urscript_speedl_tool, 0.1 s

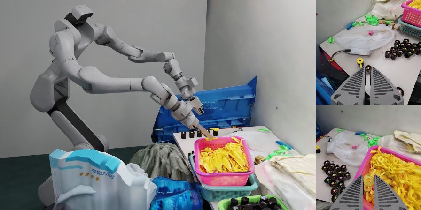R 245 721 1530, 68 71 18, 36 -11 -92, 29. L 258 760 1953, 53 76 -38, -65 7 -75, 14. Camera 907, 0 34 94, 100 0 0

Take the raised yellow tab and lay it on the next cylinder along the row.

speedl(in_tool([0.048, -0.121, -0.028, 0.22, 0.05, -0.48]), a=5) # right
rq_move(214) # right
speedl(in_tool([0.005, 0.047, -0.013, -0.17, 0.11, 0.52]), a=5) # left
rq_move(223) # left
